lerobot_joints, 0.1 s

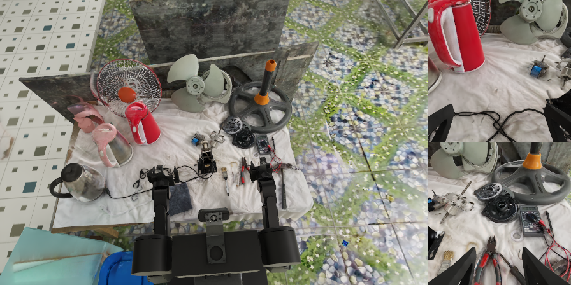R joints 1 9 -3 -113 -12 3 46, 442 -230 193, 91 9 -40, 8 -100 -2, 49. L joints -2 -5 1 114 5 1 -42, 439 231 197, 94 1 -34, 1 -100 0, 99. Camera -92 1 1385, 49 -2 -87, -6 -100 -1
{"right_j1.pos": 1.3, "right_j2.pos": 8.8, "right_j3.pos": -3.1, "right_j4.pos": -113.4, "right_j5.pos": -12.1, "right_j6.pos": 2.8, "right_j7.pos": 46.5, "right_grip.pos": 49, "left_j1.pos": -2.4, "left_j2.pos": -5.0, "left_j3.pos": 1.2, "left_j4.pos": 113.8, "left_j5.pos": 5.3, "left_j6.pos": 0.8, "left_j7.pos": -41.6, "left_grip.pos": 99}

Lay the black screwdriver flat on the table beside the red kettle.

{"right_j1.pos": 0.7, "right_j2.pos": 16.9, "right_j3.pos": -4.7, "right_j4.pos": -110.3, "right_j5.pos": -18.9, "right_j6.pos": 8.9, "right_j7.pos": 50.0, "right_grip.pos": 32, "left_j1.pos": -2.4, "left_j2.pos": -5.0, "left_j3.pos": 1.2, "left_j4.pos": 113.8, "left_j5.pos": 5.3, "left_j6.pos": 0.8, "left_j7.pos": -41.6, "left_grip.pos": 99}
